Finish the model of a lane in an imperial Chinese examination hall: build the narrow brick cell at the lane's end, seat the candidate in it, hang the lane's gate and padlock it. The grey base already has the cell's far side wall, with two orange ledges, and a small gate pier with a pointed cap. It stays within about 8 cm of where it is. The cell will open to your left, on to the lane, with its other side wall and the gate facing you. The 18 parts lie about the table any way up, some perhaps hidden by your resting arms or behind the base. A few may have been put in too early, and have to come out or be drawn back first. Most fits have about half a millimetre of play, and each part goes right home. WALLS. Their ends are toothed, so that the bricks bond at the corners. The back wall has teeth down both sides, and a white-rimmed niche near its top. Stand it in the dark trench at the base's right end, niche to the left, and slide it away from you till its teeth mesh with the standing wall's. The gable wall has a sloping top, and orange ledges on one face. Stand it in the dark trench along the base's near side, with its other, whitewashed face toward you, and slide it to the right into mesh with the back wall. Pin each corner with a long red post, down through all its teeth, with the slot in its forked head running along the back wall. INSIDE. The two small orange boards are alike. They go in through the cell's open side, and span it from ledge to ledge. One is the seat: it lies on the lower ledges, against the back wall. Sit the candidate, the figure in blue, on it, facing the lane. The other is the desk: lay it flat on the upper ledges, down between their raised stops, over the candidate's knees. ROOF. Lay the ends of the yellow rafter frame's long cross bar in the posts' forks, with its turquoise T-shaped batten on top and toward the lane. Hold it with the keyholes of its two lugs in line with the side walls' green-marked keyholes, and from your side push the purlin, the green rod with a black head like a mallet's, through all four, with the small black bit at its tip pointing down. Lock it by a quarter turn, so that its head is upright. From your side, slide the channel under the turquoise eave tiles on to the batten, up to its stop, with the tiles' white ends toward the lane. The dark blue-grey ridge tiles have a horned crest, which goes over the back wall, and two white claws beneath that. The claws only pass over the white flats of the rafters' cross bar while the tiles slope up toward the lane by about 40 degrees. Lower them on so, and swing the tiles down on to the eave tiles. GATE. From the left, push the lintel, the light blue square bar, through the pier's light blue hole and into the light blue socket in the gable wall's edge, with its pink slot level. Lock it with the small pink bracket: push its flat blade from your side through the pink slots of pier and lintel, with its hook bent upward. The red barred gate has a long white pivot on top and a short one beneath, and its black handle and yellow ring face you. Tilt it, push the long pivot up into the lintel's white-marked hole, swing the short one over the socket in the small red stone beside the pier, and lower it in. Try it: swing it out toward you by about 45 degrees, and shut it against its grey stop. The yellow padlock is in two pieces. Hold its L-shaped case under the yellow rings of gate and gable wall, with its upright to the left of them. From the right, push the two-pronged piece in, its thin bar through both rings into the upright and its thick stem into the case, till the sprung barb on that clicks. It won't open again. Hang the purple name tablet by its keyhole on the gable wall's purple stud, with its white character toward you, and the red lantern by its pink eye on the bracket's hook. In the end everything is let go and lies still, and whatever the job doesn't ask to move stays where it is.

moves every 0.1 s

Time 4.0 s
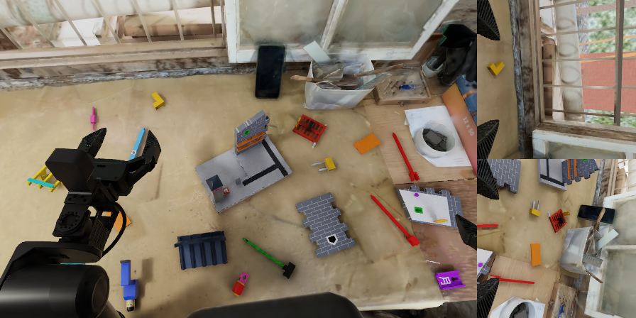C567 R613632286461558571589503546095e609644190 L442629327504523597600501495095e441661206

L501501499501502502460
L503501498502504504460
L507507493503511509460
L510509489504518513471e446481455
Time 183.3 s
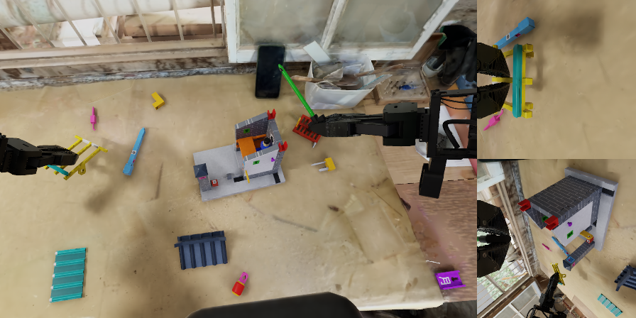C567 R538616318416548526448444436009e638585237 L398660322529586542411508546007e380593217

L565473512505515493494
L567475509506515492494
L568477506507515492494
L567479504508515492494
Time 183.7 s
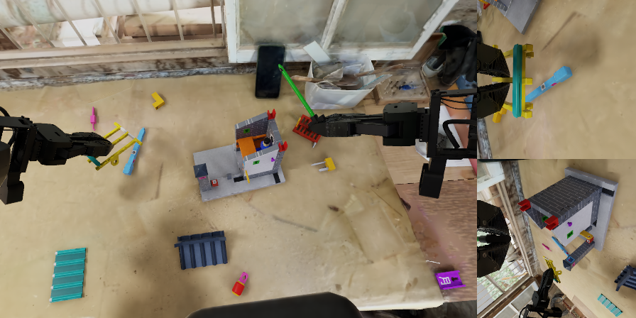C567 R538616318416548526448444436009e638585237 L425651325547578541424512564007e381595222

L568479503508515492494
L567480500507515493494
L568480499507515493494
L568477499507515493494e510516521
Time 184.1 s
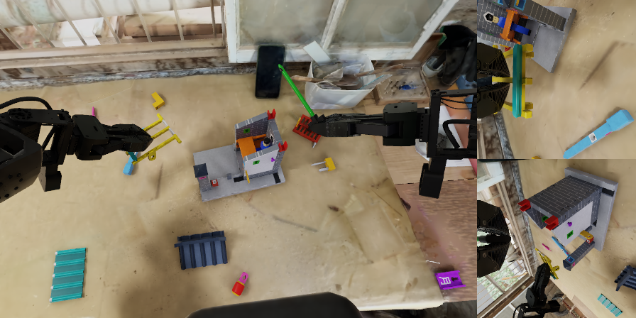C567 R538616318416548526448444436009e638585237 L452643326562569536441511580007e383598228

L567475499507514493494e513517525
L568475499506513493494
L567475500505513493494
L568477501505512492494
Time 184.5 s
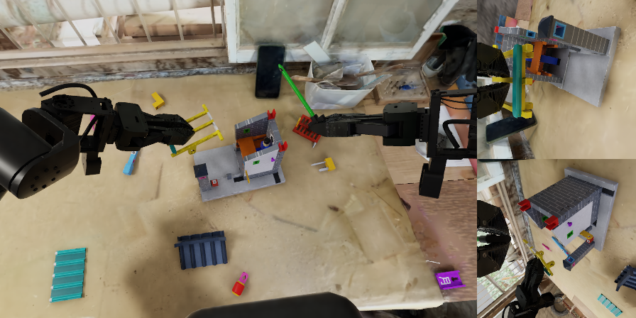C567 R538616318416548526448444436009e638585237 L480634325575560529458510590007e390605239

L568482501504511491494
L564489500504509490494
L559492500504508490494
L546498498503506492494
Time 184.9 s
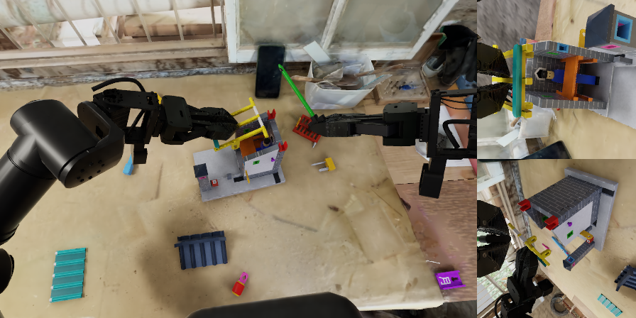C567 R538616318416548526448444436009e638585237 L505629326585547522471509595007e398611249

L538500498503504494494
L524501499502502496494
L516500498501502497494
L506500500
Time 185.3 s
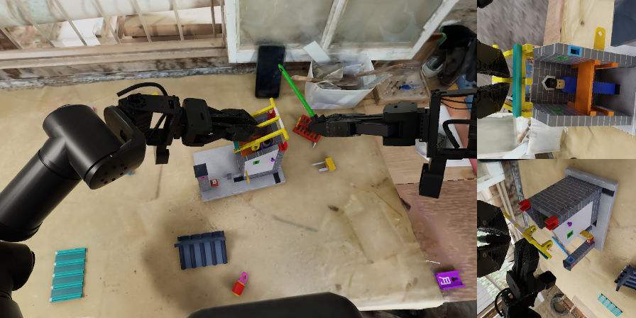C567 R538616318416548526448444436009e638585237 L514629325589542520475508596007e402615251

L502500500
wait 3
L500501501
L499503502
L499505501
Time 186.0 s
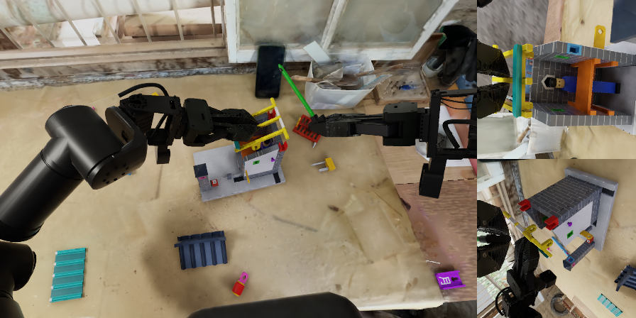C567 R538616318416548526448444436009e638585237 L514630326589542520475507596007e403615251

L500506500
L500506499
L500506500
L499504501
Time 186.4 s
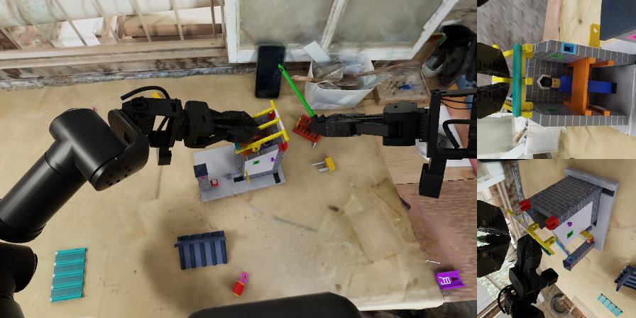C567 R538616318416548526448444436009e638585237 L514632326589542520475507596007e403616251

L499502503
L499501502502500501494
L500501500504500501494
L500501499506500502494
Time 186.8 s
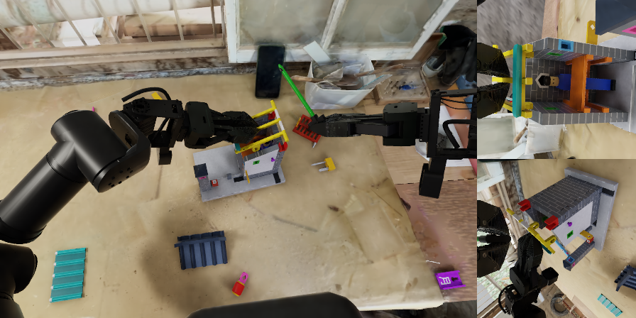C567 R538616318416548526448444436009e638585237 L514633326588542521475504597007e403617250

L499503499506499502494
L499503499503499501494
L499504499
L499504500
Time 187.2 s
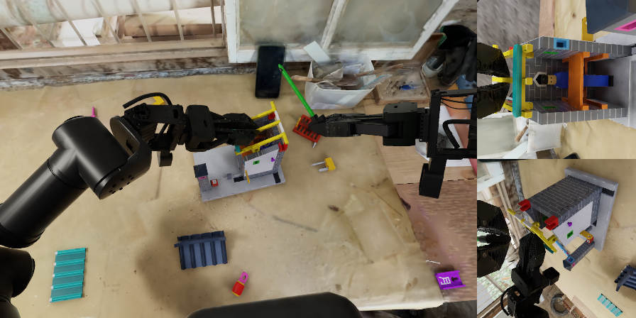C567 R538616318416548526448444436009e638585237 L514634325588542523474500597007e402617249

L499504500
L499503500
hold
hold
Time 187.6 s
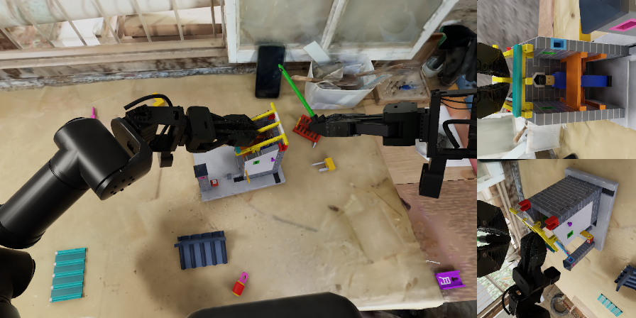C567 R538616318416548526448444436009e638585237 L514635325588542523474500597007e402617249

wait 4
L500503500
L500506500
L499509500
L499509500
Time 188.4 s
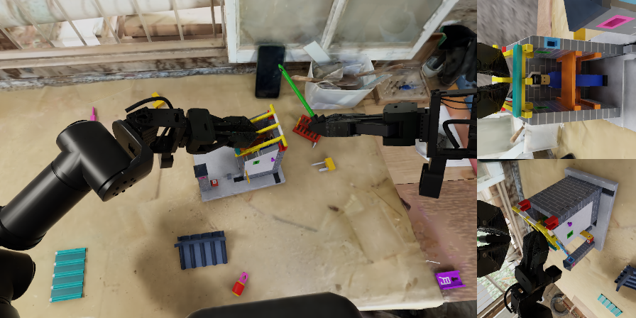C567 R538616318416548526448444436009e638585237 L514637325588542523474500597007e402618248

L499508500
L499507500
L500507500
L500507500
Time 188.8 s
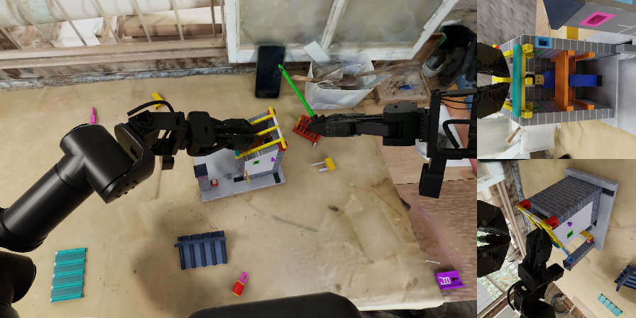C567 R538616318416548526448444436009e638585237 L514639325588542523474500597007e402619248

L500507500
L500506500
L500506500
L500507500
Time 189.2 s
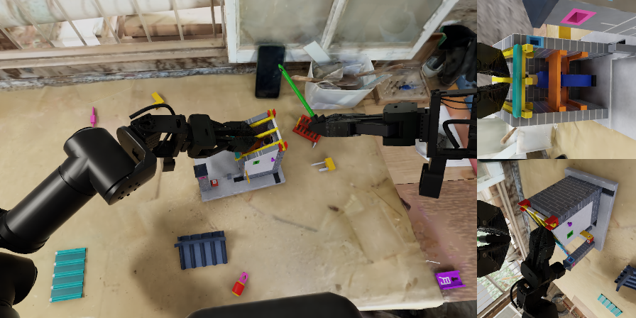C567 R538616318416548526448444436009e638585237 L514642325588542523474500597007e402620247

L500504500
hold
hold
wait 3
R500502495500501499492
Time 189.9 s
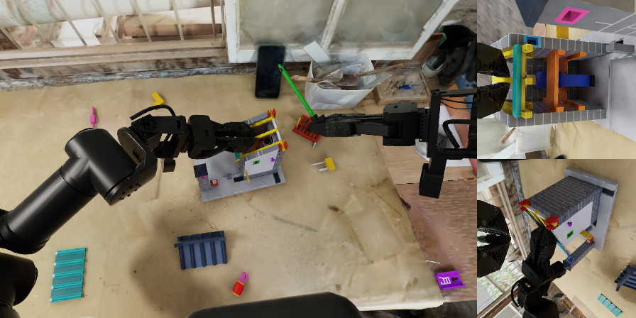C567 R538616318416548526448444436009e638585236 L514642325588542523474500597007e402620247

R500503490499502498492
R499509475497505497492
R499513465496508496492
R499520448494508497492
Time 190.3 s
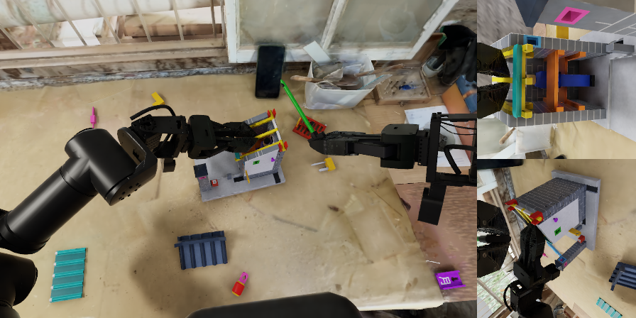C567 R538619307420552531441443443009e640581226 L514642325588542523474500597007e402620247

R498522440493509499492
R498525435490508504492
R498524434488507509492
R496521435485506516492e484467437
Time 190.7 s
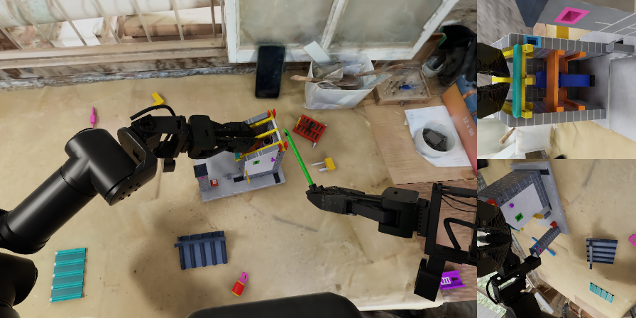C567 R536627282418548532442431457009e640572201 L514642325588542523474500597007e402620247

R493517435484505523492e480468446
R491512449486506527492
R487503463488508530492
R479511488488506528492
